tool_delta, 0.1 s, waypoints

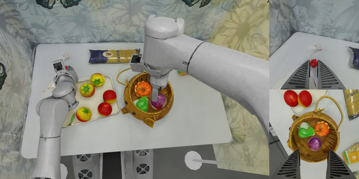R 150 640 254, 17 98 -4, 26 0 97, 93. L -295 810 418, -29 67 68, 92 0 39, 24. Camera 829, 8 93 36, 100 -9 0

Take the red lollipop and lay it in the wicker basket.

R499501499500500500501 L499500500501500500488
